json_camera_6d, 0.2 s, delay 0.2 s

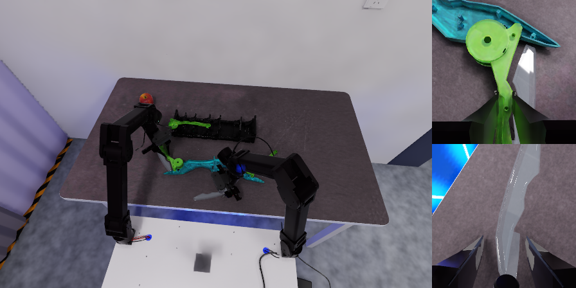R 28 202 979, -32 64 70, -45 -75 49, 44. L -232 50 1063, 33 77 54, -77 55 -33, 15. Camera 941, 0 -57 -82
{"right": {"position": [0.028, 0.202, 0.979], "rotation": [-0.834, 0.159, -0.528, -0.450, -0.748, 0.487], "gripper": 0.044}, "left": {"position": [-0.232, 0.050, 1.063], "rotation": [0.551, 0.307, -0.776, -0.767, 0.553, -0.325], "gripper": 0.015}}

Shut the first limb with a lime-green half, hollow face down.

{"right": {"position": [0.024, 0.207, 0.987], "rotation": [-0.845, 0.161, -0.510, -0.436, -0.760, 0.482], "gripper": 0.043}, "left": {"position": [-0.230, 0.052, 1.069], "rotation": [0.550, 0.307, -0.777, -0.763, 0.561, -0.319], "gripper": 0.000}}
